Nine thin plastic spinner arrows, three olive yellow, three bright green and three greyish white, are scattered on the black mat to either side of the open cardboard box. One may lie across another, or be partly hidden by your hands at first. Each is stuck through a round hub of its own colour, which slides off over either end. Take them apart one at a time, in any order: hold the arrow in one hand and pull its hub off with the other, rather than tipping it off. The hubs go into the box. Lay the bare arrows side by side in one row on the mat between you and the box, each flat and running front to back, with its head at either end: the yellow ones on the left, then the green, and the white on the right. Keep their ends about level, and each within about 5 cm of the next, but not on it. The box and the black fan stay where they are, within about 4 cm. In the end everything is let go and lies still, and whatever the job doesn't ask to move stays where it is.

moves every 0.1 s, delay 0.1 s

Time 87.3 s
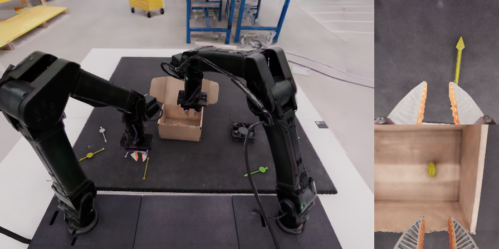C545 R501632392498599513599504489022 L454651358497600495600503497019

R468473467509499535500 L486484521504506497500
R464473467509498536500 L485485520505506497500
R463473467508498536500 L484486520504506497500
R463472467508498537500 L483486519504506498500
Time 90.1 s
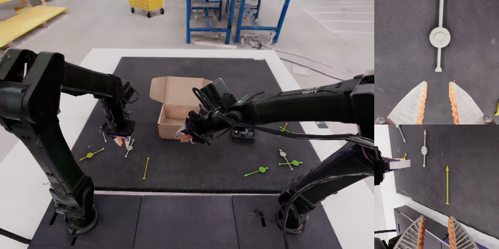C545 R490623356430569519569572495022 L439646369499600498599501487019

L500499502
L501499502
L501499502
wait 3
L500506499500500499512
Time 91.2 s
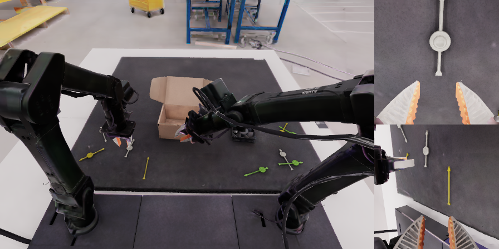C545 R490622356429568519569573495022 L439647369499600499599501486031

L500524493
L501521496
L501519497
L501520496
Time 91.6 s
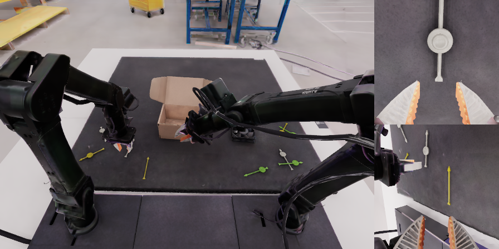C545 R490622356429568519569573495022 L438652368499600500599501485031

L500520494
L500519494
L500518493
L500518493
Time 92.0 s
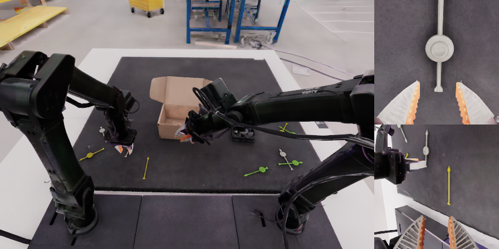C545 R490622356429568519569573495022 L438656369499600500599501485031

L500515493
L500513492
L500510492
L500510491
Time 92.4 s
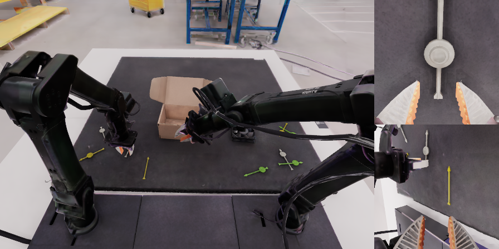C545 R490622356429568519569573495022 L439657369500600501599501485031

L500510491
L500510491497501500500
L499508492
L500504496
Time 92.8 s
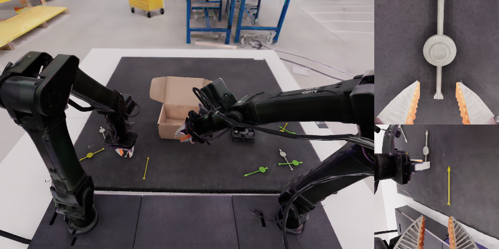C545 R490622356429568519569573495022 L438659368499600499599501484031

L501502499
hold
hold
R500500500500500500532 L501503499500500500469
R500500500500500500532 L501505499500500500469
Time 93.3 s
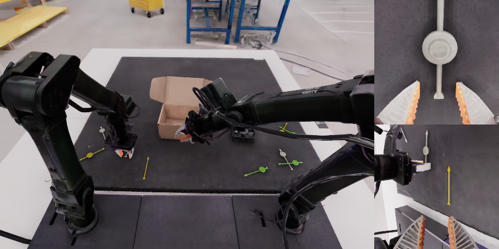C545 R490622356429568519569573495029 L438660367499600499599500484021

R500500500500500500516 L500505499500500500489
L499505498
L498505497
L499505496
L499504496
L499503497
R499501500 L498492497
R498502500 L498481497
R496504501 L505468495499499497498
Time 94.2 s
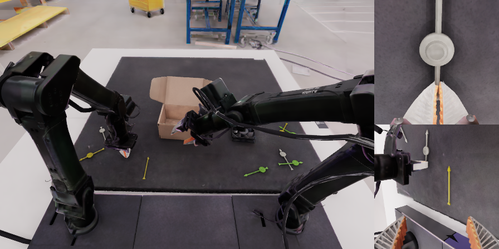C545 R490622356429568519569573495053 L439660367500600499599500484002

R494506502 L513456493498499494498
R492508502 L524457490498497487498
R490509503 L534465484496496482498
R489508503 L540474475493495478498
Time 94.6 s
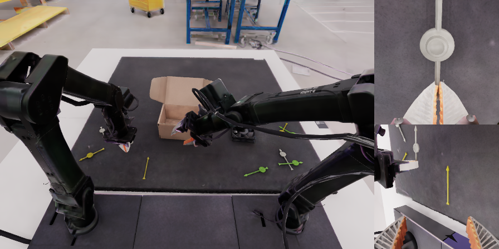C545 R489623356430569518569572495053 L441651367506600501599494484002

R488507504 L544477474493495476498
R488506505 L545478473493494475498
R488507506 L545478472493494475498
R488507506 L546478474494494474498
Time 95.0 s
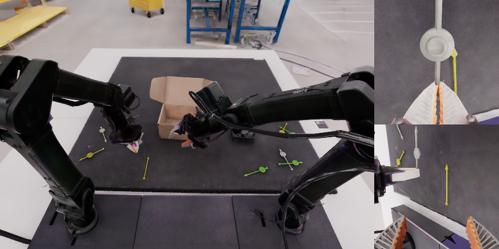C545 R488626356430569517570572495053 L453646362526597498596474487002

R488506506 L547477477495494473498
R489504505 L536481486497494479498
R490503505 L534481490498495480498
R490503505 L532481493499495481498
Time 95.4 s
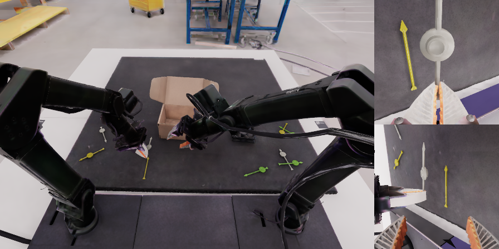C545 R486628356430569517570572495053 L463643354544590494590456493002

R490504505 L533480492500496481498
R491503505 L526482495500496485498
R491502505 L523482497501497486498
R491502505 L521484498501497487498
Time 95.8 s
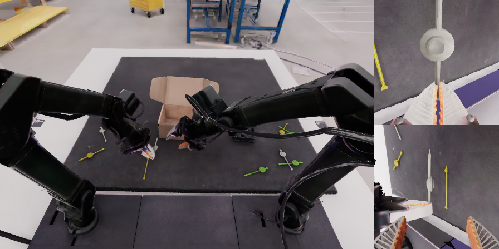C545 R485628356430569517570572495053 L469641352554584494584446497002

R491502505 L521484497501498487498
R491502505 L520484497501498488498
R491501505 L519484498501498488498
R491501505 L518484498501498489498
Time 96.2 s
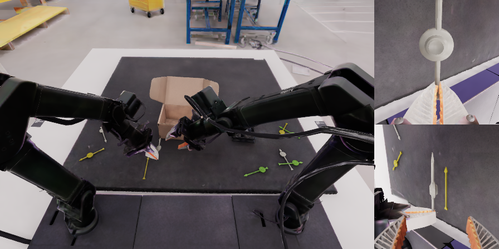C545 R485629357430569517570572495053 L472640350560580495580440499002

R491501505 L518484498501499489498
R491500505 L517484498501499489498
R492500505 L513486499501500491498
R492499505 L511487500501500492498
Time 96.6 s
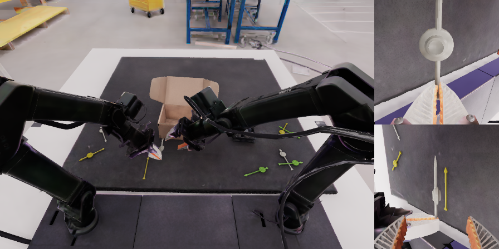C545 R484630357430569517570571495053 L475639349564577496577436500002

R492499505 L509487501502500493498
R493499504 L509488501502500494498
R495498503 L508488500502500494498
R498498502 L508488500501501494498
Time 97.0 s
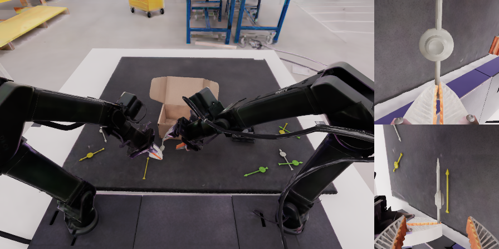C545 R483630357430569518569572495053 L476638350565576497576435501002

R499499501 L507490500501501495498
L505494500500501497498
L503496500
L501497501
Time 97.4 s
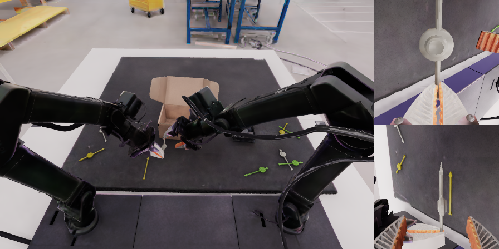C545 R482629358429568519568573495053 L477636349568573496573432500002

L501497502
L500498502
L500499502
L500498502
L500498502
L500499502
L500499502
hold
